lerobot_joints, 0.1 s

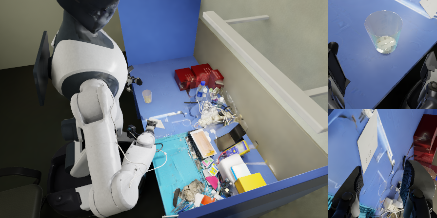R joints -71 -14 18 -124 -144 3 -3, 215 -91 77, 31 81 -50, 25 44 86, 49. L joints 142 -52 -94 -107 86 -25 38, 186 237 84, 69 -68 -24, -70 -71 1, 95. Camera 116 -694 935, 17 62 -76, 96 -27 0
{"right_j1.pos": -71.0, "right_j2.pos": -14.1, "right_j3.pos": 18.1, "right_j4.pos": -124.3, "right_j5.pos": -144.1, "right_j6.pos": 2.9, "right_j7.pos": -3.3, "right_grip.pos": 40, "left_j1.pos": 141.8, "left_j2.pos": -52.1, "left_j3.pos": -94.5, "left_j4.pos": -106.7, "left_j5.pos": 85.5, "left_j6.pos": -25.1, "left_j7.pos": 38.1, "left_grip.pos": 79}

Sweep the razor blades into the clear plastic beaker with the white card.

{"done": true}
